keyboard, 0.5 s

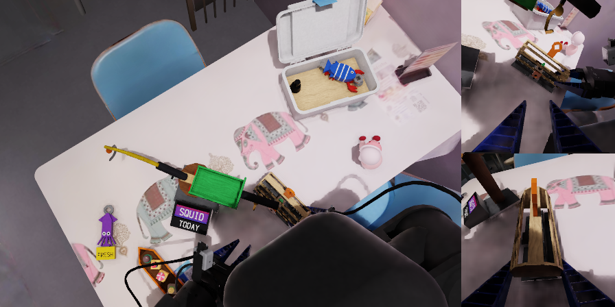R 185 976 60, -69 48 54, 70 24 67, 64. L 30 910 -16, 59 40 71, 78 -52 -36, 35. Camera 1014, 0 97 24, 100 0 0

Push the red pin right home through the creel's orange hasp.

R> a3 f7 s3 i8 l9 x14 L> a69 f3 s19 k23 q22 l20 x1
